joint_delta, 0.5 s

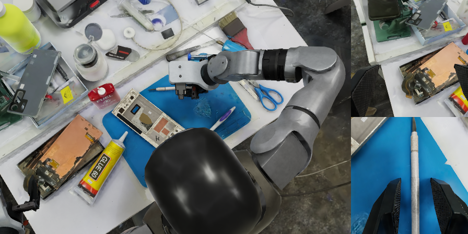R joints -42 -69 61 -16 55 31 12, 245 -112 14, 29 50 -82, 86 -51 -1, 29. L joints 0 48 51 -39 -2 80 -79, 233 285 174, 76 -29 -59, -34 -94 2, 82. Camera 36 41 1007, 15 -10 -98, -55 -83 0

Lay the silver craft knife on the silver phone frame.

R503501505500495499500471
